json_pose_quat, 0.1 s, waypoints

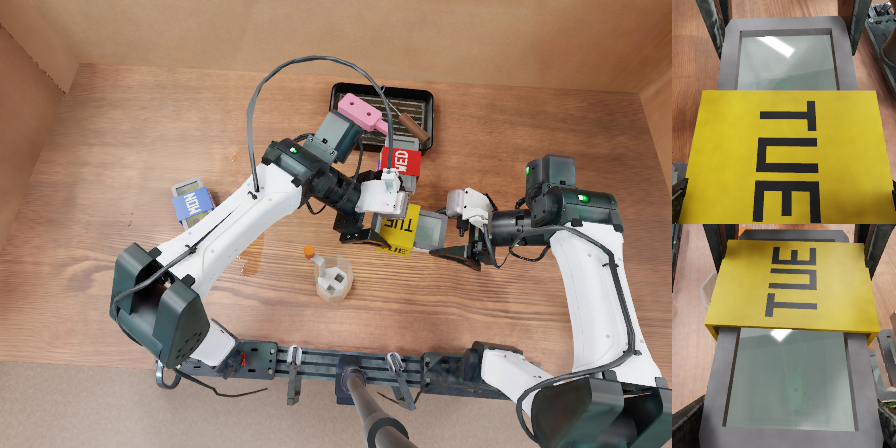R 221 -140 234, 13 78 -62, 99 -16 1, 71. L 237 -48 228, -15 -76 -63, -98 20 -1, 81. Camera -19 39 858, 37 1 -93, 6 -100 1
{"right": {"position": [0.221, -0.140, 0.234], "rotation": [0.281, -0.683, -0.584, -0.335], "gripper": 0.071}, "left": {"position": [0.237, -0.048, 0.228], "rotation": [0.332, 0.570, -0.699, 0.276], "gripper": 0.081}}

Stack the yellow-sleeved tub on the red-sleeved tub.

{"right": {"position": [0.220, -0.139, 0.237], "rotation": [0.284, -0.682, -0.587, -0.333], "gripper": 0.030}, "left": {"position": [0.232, -0.055, 0.230], "rotation": [0.341, 0.568, -0.696, 0.277], "gripper": 0.040}}
